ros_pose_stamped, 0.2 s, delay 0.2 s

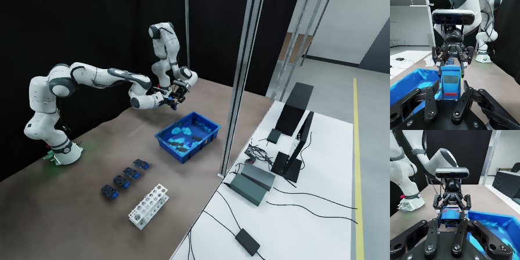R 393 181 291, -1 91 -42, 100 1 0, 49. L 394 191 259, 1 -94 -34, -100 -1 1, 69. Camera 1220 -664 1020, -43 61 -67, 82 58 0
right_pose: {position: {x: 0.3930, y: 0.1807, z: 0.2912}, orientation: {x: -0.594, y: -0.597, z: -0.379, w: 0.384}}
right_gripper: {position: 0.0493}
left_pose: {position: {x: 0.3937, y: 0.1913, z: 0.2594}, orientation: {x: 0.582, y: -0.574, z: 0.408, w: 0.407}}
left_gripper: {position: 0.0695}

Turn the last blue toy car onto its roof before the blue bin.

right_pose: {position: {x: 0.3909, y: 0.1779, z: 0.2936}, orientation: {x: -0.593, y: -0.598, z: -0.378, w: 0.384}}
right_gripper: {position: 0.0091}
left_pose: {position: {x: 0.3924, y: 0.2045, z: 0.2604}, orientation: {x: 0.583, y: -0.575, z: 0.405, w: 0.406}}
left_gripper: {position: 0.0698}
